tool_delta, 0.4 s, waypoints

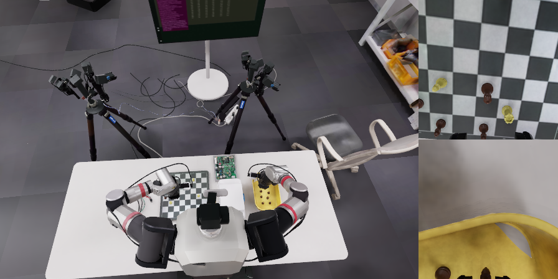R 341 1445 461, -17 98 4, 24 0 97, 14. L -220 1353 371, 6 100 0, 18 -1 -98, 30. Camera 1497, -1 88 48, 100 1 0

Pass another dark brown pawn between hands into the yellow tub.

R498502513500500500516 L489498542501493499499
